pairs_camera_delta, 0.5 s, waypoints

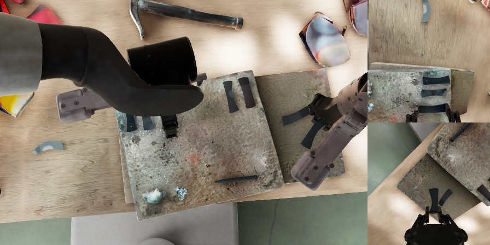R 248 -2 805, -5 19 98, -81 -59 7, 19. L -34 -20 822, -4 20 98, -24 -95 18, 61. Camera 857, 6 -19 -98

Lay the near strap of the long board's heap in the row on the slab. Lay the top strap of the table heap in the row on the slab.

R: position x=-58 y=-22 z=+1 rotation rx=+1.0 ry=-3.6 rz=-17.1 grip=-13 | L: position x=-1 y=-2 z=+2 rotation rx=+0.3 ry=-0.8 rz=+1.0 grip=+9
